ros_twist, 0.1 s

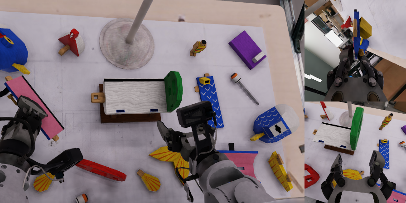R 322 -89 86, 80 21 -56, 27 -96 3, 89. L 344 237 109, 84 -19 -51, -32 58 -75, 7. Camera 147 199 852, 26 -28 -92, -8 -96 27

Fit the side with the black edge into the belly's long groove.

right_twist: {linear: {x: 0.000, y: 0.000, z: 0.000}, angular: {x: 0.00, y: 0.00, z: 0.00}}
right_gripper: {position: 0.089}
left_twist: {linear: {x: 0.039, y: -0.065, z: 0.072}, angular: {x: 0.32, y: -0.17, z: -0.60}}
left_gripper: {position: 0.000}
